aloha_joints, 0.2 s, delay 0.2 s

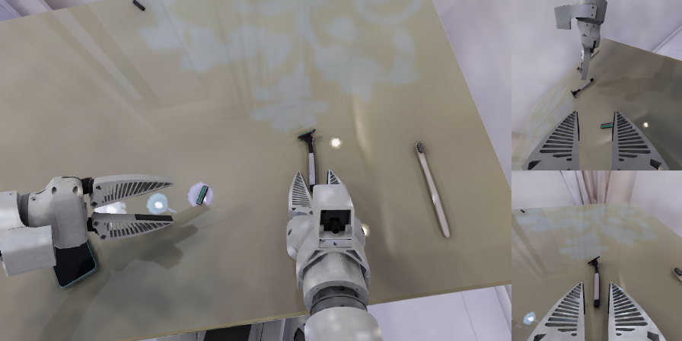R joints -71 -21 -9 -135 66 -74 -51, 540 -123 59, 74 15 -66, 19 -98 0, 43. L joints 87 52 -6 -115 -1 -15 -56, 450 117 99, 37 -78 -51, -78 3 -62, 62. Camera 393 -101 580, 27 15 -95, 19 -98 -10
[1.517, 0.909, -0.110, -2.010, -0.025, -0.266, -0.974, 0.52, -1.245, -0.358, -0.160, -2.364, 1.151, -1.298, -0.885, 0.36]

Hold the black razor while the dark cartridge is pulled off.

[1.508, 0.911, -0.107, -2.003, -0.025, -0.274, -0.976, 0.51, -1.239, -0.370, -0.166, -2.359, 1.169, -1.280, -0.902, 0.36]
